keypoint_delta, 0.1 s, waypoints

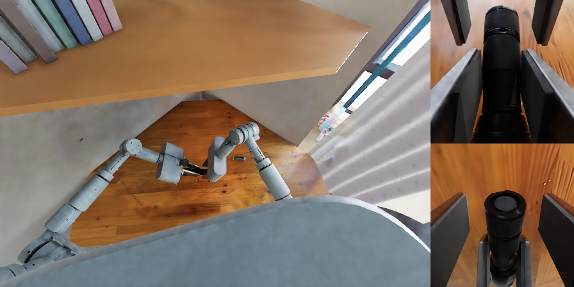R -20 781 317, -32 95 0, -2 -1 -100, 51. L -63 786 318, 76 65 -2, -2 0 -100, 26. Base. Head -15 60. Camera 856, 2 86 51, 100 -3 0

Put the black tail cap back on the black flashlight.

R503497501502500495502500504 L495503501501500525500501474 B500500500 E500499
